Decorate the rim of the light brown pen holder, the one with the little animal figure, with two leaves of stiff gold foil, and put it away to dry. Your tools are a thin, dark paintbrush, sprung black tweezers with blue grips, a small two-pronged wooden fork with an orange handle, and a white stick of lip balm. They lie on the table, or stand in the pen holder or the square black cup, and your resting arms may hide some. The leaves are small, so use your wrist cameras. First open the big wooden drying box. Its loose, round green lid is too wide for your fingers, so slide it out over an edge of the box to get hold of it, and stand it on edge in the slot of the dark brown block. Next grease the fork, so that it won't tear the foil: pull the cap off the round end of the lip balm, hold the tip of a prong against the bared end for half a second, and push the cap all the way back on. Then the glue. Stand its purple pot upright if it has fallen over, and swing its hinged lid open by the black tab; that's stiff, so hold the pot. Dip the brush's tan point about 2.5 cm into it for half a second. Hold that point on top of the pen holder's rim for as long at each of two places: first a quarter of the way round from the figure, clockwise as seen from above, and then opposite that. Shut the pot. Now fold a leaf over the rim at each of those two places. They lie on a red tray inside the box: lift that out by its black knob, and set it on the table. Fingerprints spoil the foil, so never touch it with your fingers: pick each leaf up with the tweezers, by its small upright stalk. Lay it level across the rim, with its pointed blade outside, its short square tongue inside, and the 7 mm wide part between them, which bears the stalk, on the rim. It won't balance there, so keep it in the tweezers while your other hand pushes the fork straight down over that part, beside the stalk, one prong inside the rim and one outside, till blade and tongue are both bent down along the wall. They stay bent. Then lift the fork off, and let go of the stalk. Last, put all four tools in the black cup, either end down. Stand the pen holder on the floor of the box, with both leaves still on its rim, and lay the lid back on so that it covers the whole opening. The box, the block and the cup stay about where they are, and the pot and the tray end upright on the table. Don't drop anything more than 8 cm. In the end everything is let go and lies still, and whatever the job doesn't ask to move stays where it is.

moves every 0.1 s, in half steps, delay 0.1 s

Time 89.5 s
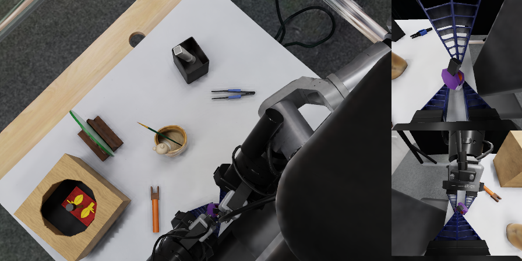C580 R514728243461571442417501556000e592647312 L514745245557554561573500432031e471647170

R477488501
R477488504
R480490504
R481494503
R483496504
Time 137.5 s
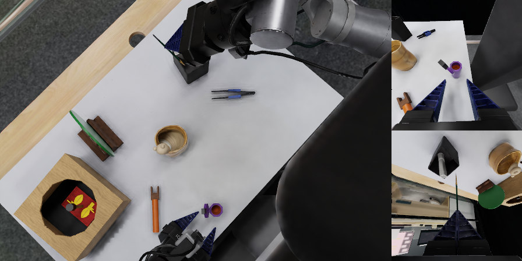C580 R485697329443582506486498401003e593649309 L507739238557554561573500432054e466640163

R501530534501532504500
R503510503498508501500
R501498504
hold
hold
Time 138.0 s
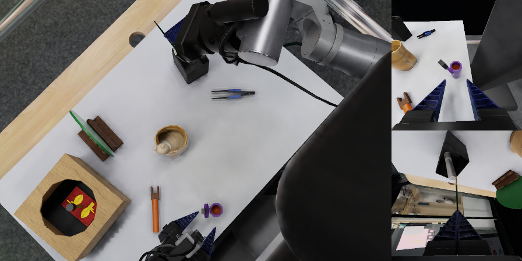C580 R484702338445580523462501408003e590654301 L507739238557554561573500432054e466640163

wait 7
R504512499
R509522495
R513540491
R515550487
R517556486
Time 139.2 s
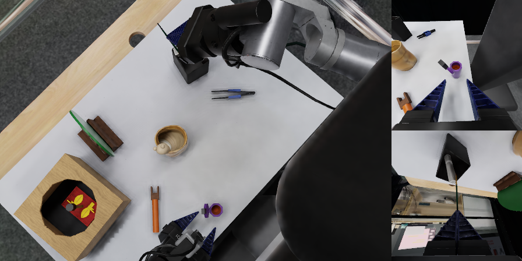C580 R486707338444579524461500408003e592654299 L507739238557554561573500432054e466640163

R516552488
R511534491
R508530491
R505528490
R509530489
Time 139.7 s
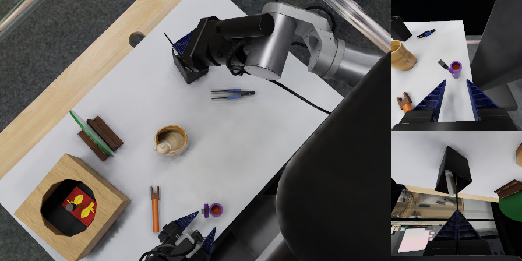C580 R488715337444579524461500408003e594655296 L507739238557554561573500432054e466640163

R506522492
R505516493
R503514492
R503516492
R503516492
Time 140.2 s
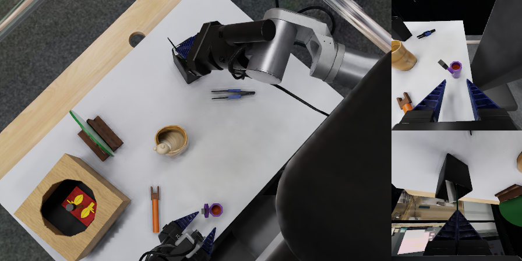C580 R490720336444579524461500408003e594655295 L507739238557554561573500432054e466640163

R505516493
R503514492
R502512493
R500508494
R500504494
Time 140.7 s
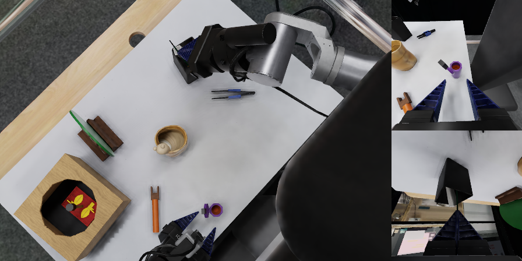C580 R491722336444579524461500408003e595655294 L507739238557554561573500432054e466640163

R499502493
R499502493
R499502493
R499504493
R500504494
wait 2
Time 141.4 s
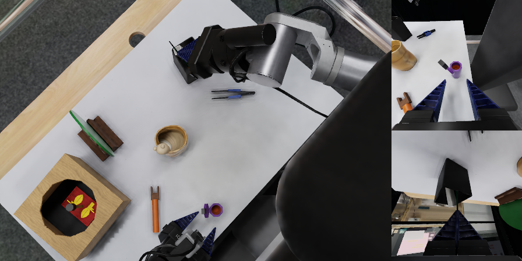C580 R491723335444579524461500408003e595655294 L507739238557554561573500432054e466640163

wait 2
R500502497500498500514 L503502500500496500500
R499500498500498500513 L504502499500492500500
R500500500500500500508 L506500500500494500500
hold
R506478498
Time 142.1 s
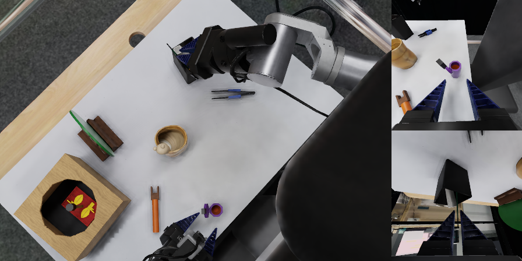C580 R491723335444580523462500408015e595655294 L508739238555555563575500434054e468640162

R512456495
R513444499
R513442499
R508468482510476494485
R505492466519452486485
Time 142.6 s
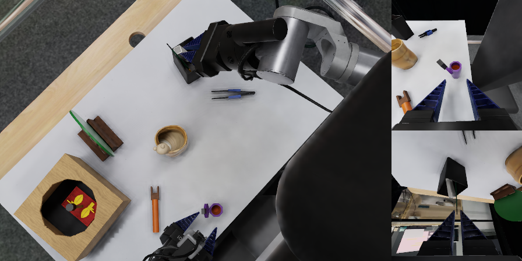C580 R494714333444580523462500407015e599654294 L508739238555555563576500435054e468640162

R502504456522444483500e506480543
R497502457522444486500e500482537
R500504457522444489500
R501504459522442489500
R499504456522440492500
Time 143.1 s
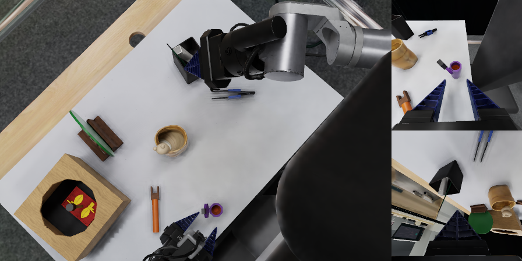C580 R495714322447584511517523404000e601648307 L508739238555555563576500435054e468640162

R497502457523440493500
R500504457520442493500
R499502459520442496500e481484530
R500504460521440497500e481486524
R503506458519442497500
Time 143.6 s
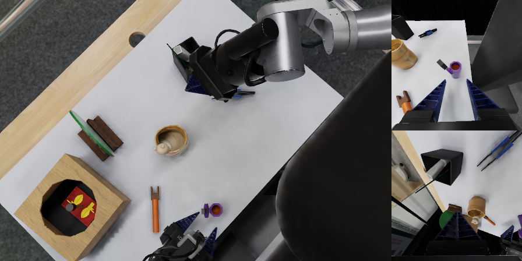C580 R496716310449586499566538435000e598641318 L508739238555554563576500435054e468640162

R501506459520442499500
R499504459520440501500
R500504457518440503500
R501504462520440504500
R501506459518440505500
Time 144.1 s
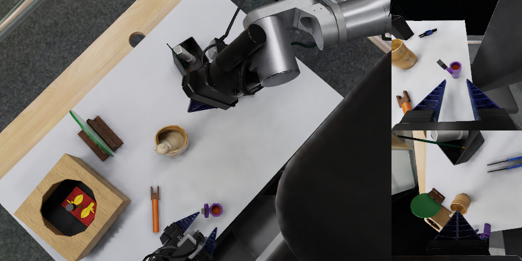C580 R496717300452587488587545481000e592637324 L508739238555554563576500435054e468640162

R501506459517440507500e475496508
R501506459516442510500e478498506
R500504457515442511500
R500504457516442512500
R499504459516442515500
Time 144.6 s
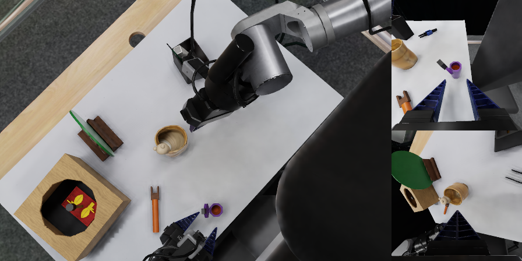C580 R497719289456587476578550538000e586634327 L508739238555554563576500435054e468640162

R502506453513440515500
R501506459514442517500
R501504459516444518500e479504497
R502504456514442519500e479506494
R502506453513442521500
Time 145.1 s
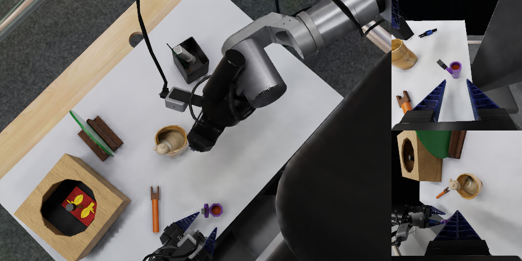C580 R498720276459584464531550581000e578633329 L508739238555554563576500435054e468640162

R500506457511444522500
R502504456511446525500
R501506459512446526500
R503506458512444526500
R500504457511446528500
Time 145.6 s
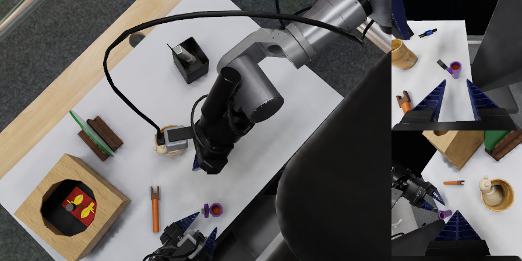C580 R499722265463580453474540588000e573633328 L508739238555554563576500435054e468640162

R500506457509448529500
R503506458509448529500e484508490
R504506459509448532500e486508491
R503506455508448533500
R503506458509450535500
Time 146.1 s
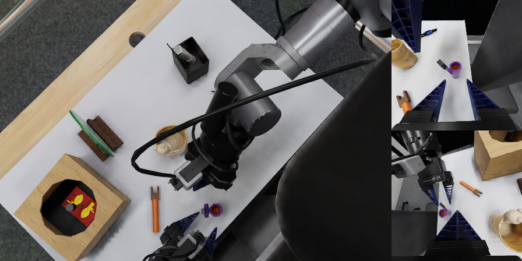C580 R499723255466575443430521568000e568634327 L508739238555554563576500435054e468640162

R501504459509450537500
R503504476504472520500
R500502494501494504500
hold
hold
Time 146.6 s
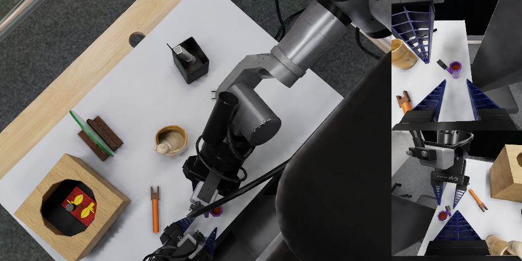C580 R500724247469571436410500543000e563634325 L508739238555554563576500435054e468641162

hold
R495506494500502500500 L508510512500508500500
R491514487 L514518522500518500500
R495512488 L507512518500514500500
R496510493 L505512509
R496512490 L512514508500504500500
R495512488500502500500 L513514512
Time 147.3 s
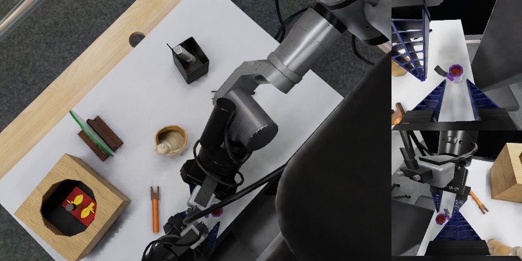C580 R499726245469571437410500544000e562636324 L510742242560554559570500429054e467643168

R498508494 L502508506
R498506494 L504506502
R495504494 L505508503
R495504494 L507508505
R496506495 L504508505
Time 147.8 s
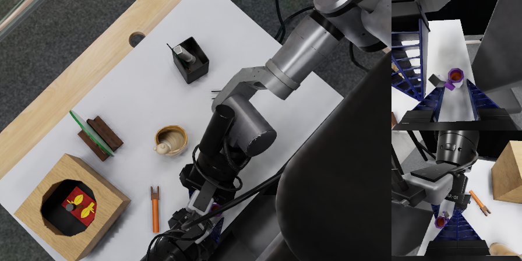C580 R498728243468571437411500545000e562638321 L513744244561554559570500428054e469646171

R498506494 L504508505
R498506494 L504508505
R499504496 L501506502
L500504500
hold
